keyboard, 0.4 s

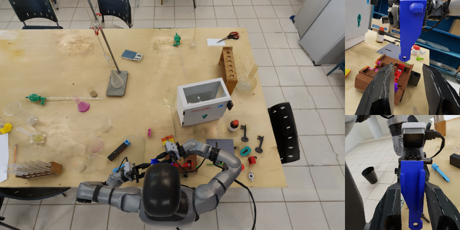R -76 842 177, -91 17 -36, -31 29 91, 25. L -118 888 156, 95 -12 29, 26 -26 -93, 30. Camera 1024, -1 90 44, 100 1 0

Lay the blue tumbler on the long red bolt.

R> d27 f28 w4 i7 e1 l18 x12
